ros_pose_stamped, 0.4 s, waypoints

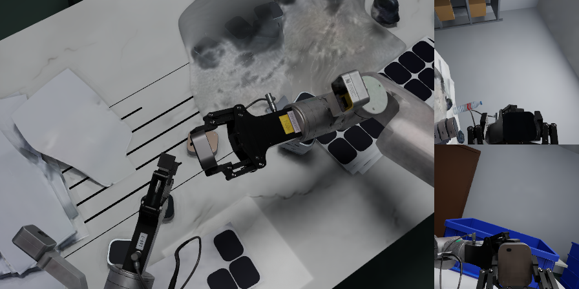R 398 -63 289, 2 95 31, 94 -12 30, 47. L 409 -5 272, 64 -71 29, -29 13 95, 69. Camera 155 65 864, 38 -21 -90, -49 -87 0
right_pose: {position: {x: 0.3982, y: -0.0634, z: 0.2889}, orientation: {x: -0.349, y: -0.473, z: -0.663, w: 0.464}}
right_gripper: {position: 0.0465}
left_pose: {position: {x: 0.4093, y: -0.0048, z: 0.2720}, orientation: {x: 0.567, y: 0.181, z: 0.336, w: 0.730}}
left_gripper: {position: 0.0693}

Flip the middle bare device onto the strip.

right_pose: {position: {x: 0.3985, y: -0.0635, z: 0.2904}, orientation: {x: -0.346, y: -0.473, z: -0.664, w: 0.464}}
right_gripper: {position: 0.0012}
left_pose: {position: {x: 0.4070, y: -0.0096, z: 0.2821}, orientation: {x: 0.547, y: 0.192, z: 0.328, w: 0.746}}
left_gripper: {position: 0.0700}
